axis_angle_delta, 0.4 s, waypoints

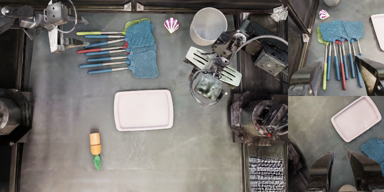R 97 -186 218, -36 20 -91, 50 87 -1, 26. L 272 156 154, 5 -79 -61, -100 -7 0, 64. Camera 0 -9 854, 10 -4 -99, 1 -100 4

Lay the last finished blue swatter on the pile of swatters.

right position: 0.0 0.0 0.0; rotation: -0.45 0.03 -0.90 0.1; gripper: 2.6
left position: 1.0 0.3 0.8; rotation: -0.47 -0.29 0.84 1.7; gripper: 6.5
